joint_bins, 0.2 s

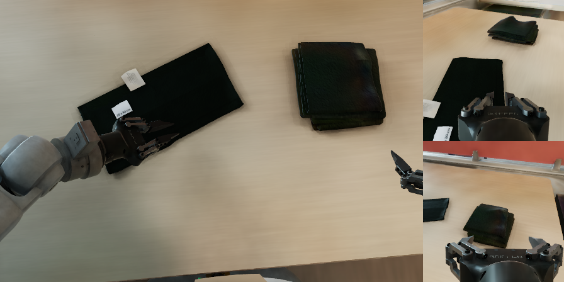R joints -121 73 71 135 19 -31 -37, 298 -350 180, 79 19 -58, 24 -97 1, 102. L joints 60 -34 14 -102 -31 12 26, 396 69 43, 34 -75 -57, -91 -41 0, 22. Camera 91 17 1017, 27 -2 -96, -9 -100 0

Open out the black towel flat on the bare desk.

128 128 128 128 128 128 128 255 129 127 129 130 129 126 128 55
